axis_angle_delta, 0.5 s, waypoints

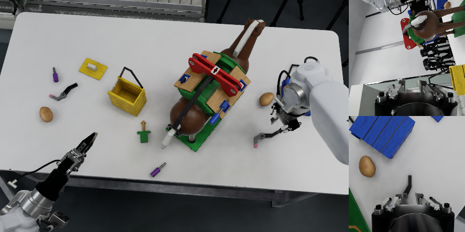R 534 -339 80, -1 1 -100, -84 -54 0, 27. L 443 183 211, 78 -60 20, 27 3 -96, 27. Camera 184 -41 1081, 35 1 -94, 4 -100 0

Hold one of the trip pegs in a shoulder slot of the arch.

right position: 0.3 -1.7 -2.1; rotation: -0.73 -0.67 -0.10 0.8; gripper: 2.8
left position: 0.0 0.0 0.0; gripper: 2.8
